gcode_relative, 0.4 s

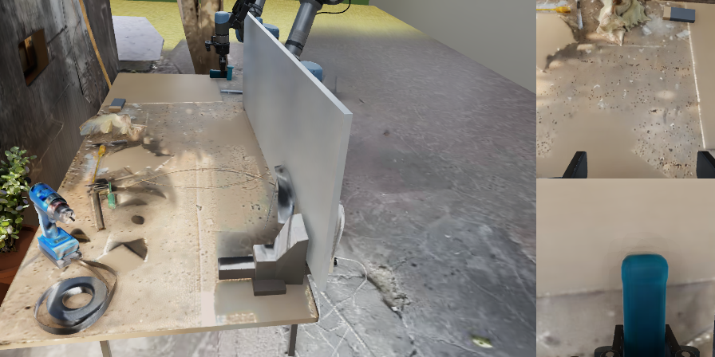R 328 -118 31, 0 0 -100, -11 -99 0, 32. L 377 445 413, 46 -2 -89, -2 -100 1, 87. Camera 681 2200 804, -23 -82 -53, -97 24 6

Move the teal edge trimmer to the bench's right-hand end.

T1 G91 G1 X-0.2 Y0.0 Z-1.0 A0.2 B-0.1 C0.0 S58.3
